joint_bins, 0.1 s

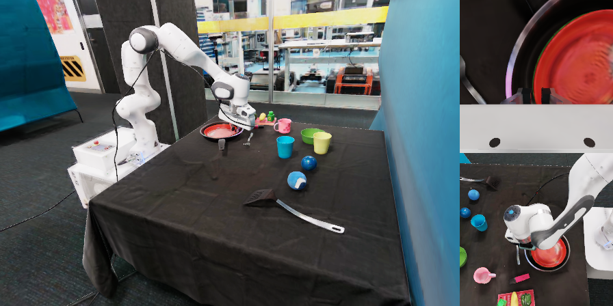R joints -3 8 21 -130 4 128 -20, 464 160 55, -20 4 -98, -97 15 20, 12. Camera 1001 -917 548, -42 78 -46, 90 44 -7

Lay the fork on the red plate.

128 133 128 138 119 129 116 38
